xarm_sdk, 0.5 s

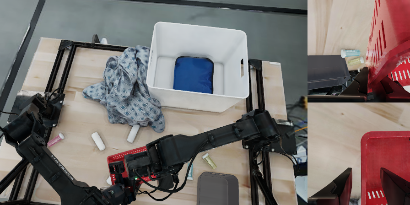R -175 -31 151, -6 15 -99, -39 91 16, 30. L -235 12 138, 42 -59 -69, 90 36 24, 3. Camera -230 -25 873, 36 3 -93, 11 -99 2
right.set_servo_cartesian([-174.6, -30.6, 150.8, 171.1, 0.3, -157.1])
right.set_gripper_position(321)
left.set_servo_cartesian([-234.9, 12.4, 138.5, 161.2, 42.9, 98.6])
left.set_gripper_position(30)

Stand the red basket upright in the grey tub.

right.set_servo_cartesian([-174.5, -31.0, 144.6, 171.1, 0.4, -157.0])
right.set_gripper_position(250)
left.set_servo_cartesian([-235.0, 12.3, 138.5, 161.2, 42.9, 98.6])
left.set_gripper_position(0)
